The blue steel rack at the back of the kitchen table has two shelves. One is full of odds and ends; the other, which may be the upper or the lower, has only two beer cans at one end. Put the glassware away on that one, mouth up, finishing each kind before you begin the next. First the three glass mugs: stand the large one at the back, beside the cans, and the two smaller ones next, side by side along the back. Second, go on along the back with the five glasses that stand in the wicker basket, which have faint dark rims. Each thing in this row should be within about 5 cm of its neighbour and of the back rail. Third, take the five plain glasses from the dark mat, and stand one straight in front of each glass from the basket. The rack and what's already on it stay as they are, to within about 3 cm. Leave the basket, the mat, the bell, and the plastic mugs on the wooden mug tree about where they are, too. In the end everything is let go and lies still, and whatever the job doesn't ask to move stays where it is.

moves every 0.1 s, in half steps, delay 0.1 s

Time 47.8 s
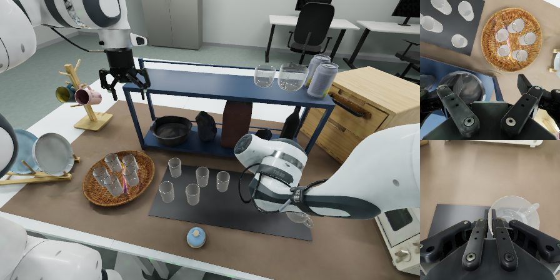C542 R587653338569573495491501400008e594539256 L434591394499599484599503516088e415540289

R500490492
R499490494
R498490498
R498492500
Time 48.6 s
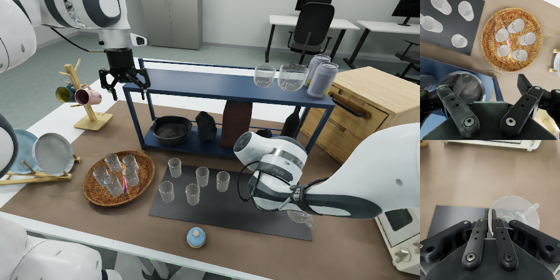C542 R587651337569572493491499400008e594538255 L434591394499599484599503516088e415540289

hold
R492484510500494500492
R480468521500490500492
R466446534502480500492
R458434542502472502492
R452426545502464502492
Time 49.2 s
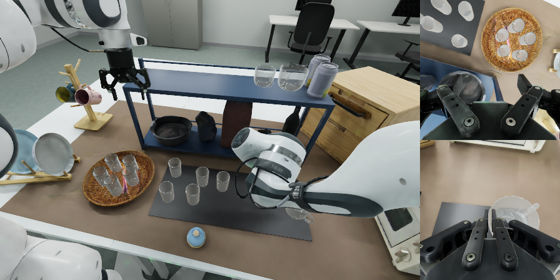C542 R583646340568573497498499400008e594538254 L434591394499599484599503516088e415540289

R451424547502458500492
R448424546502456500492
R446426546502454500492
R445428549502454500492
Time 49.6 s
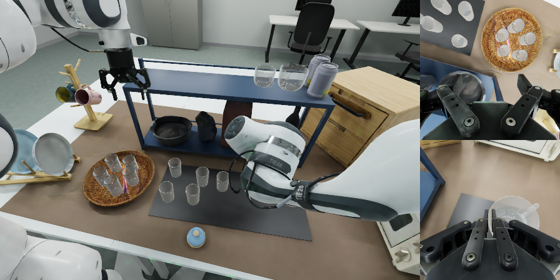C542 R575635346566574510517498401008e595537249 L434591394499599484599503516088e415540289

R443432551504452501492
R440434554504450501492
R436436553504450501492
R433438551502450502492
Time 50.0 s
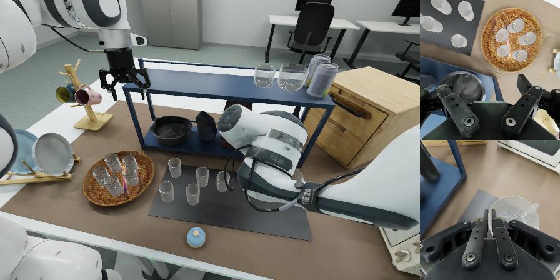C542 R566622352561575526541498409008e595536244 L434591394499599484599503516088e415540289

R429438552503450503492
R427440552503450503492
R427440550504450501492
R425440549504452501492
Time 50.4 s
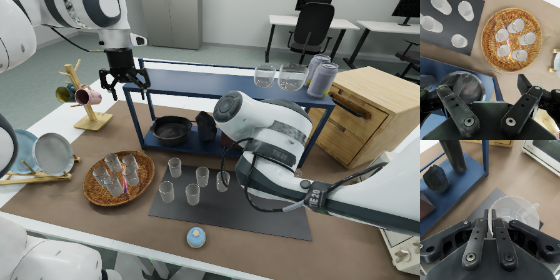C542 R558614357553576537558498419008e596536242 L434591394499599484599503516088e415540289

R423440549504452501492
R420442548504452501492
R420442548504452501492
R418444548502452500492
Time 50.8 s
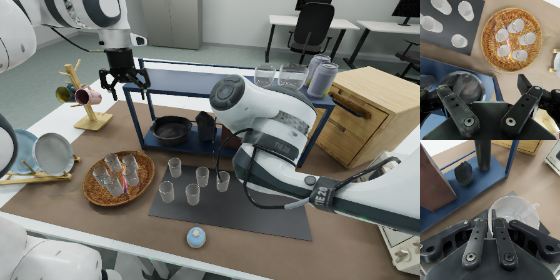C542 R547605362543577547575499434008e597536240 L434591394499599484599503516088e415540289

R418444546502452500492
R416444549502452502492
R414448549500452502492
R415450553501452504492
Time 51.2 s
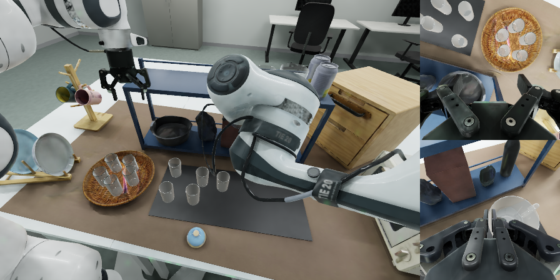C542 R537595367532576556588499453008e597536240 L434591394499599484599503516088e415540289

R416452559501452504492
R421454570501452504492
R424454576500452502492
R432456584500454502492
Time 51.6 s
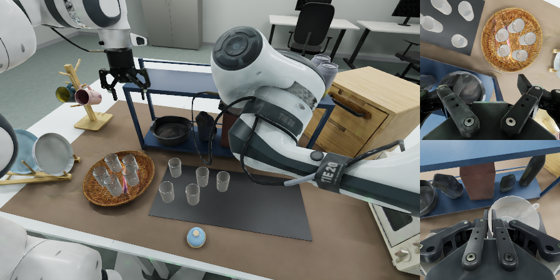C542 R528586373518576562597499474008e596536242 L434591394499599484599503516088e415540289

R436458591500454502492
R446460600503456503492
R453462606503458503492
R465464612505462503492
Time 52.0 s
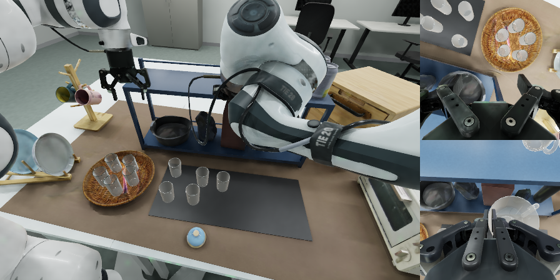C542 R522578383504577564600499495008e595537248 L434591394499599484599503516088e415540289

R474468616507464503492
R485472620507468503492
R491476621507470503492
R497478621507472503492
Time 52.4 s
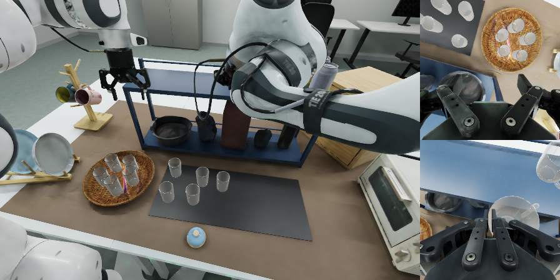C542 R522572396493576564599499512008e593539256 L434591394499599484599503516088e415540289

R500480623509474504492
R500484625509474504492
R502488624509476504492
R502498622509476504492
